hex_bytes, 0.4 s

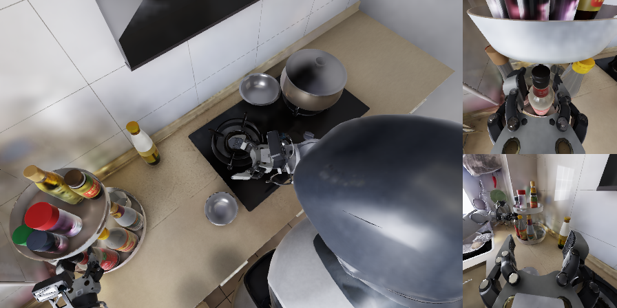R -3 647 300, -98 -19 -8, -8 0 100, 101. L -408 755 67, -41 13 90, 91 0 42, 50. Camera 980, 0 90 43, 100 0 0

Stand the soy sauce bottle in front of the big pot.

8008008008008008002088097FF7A98028607FBEE9
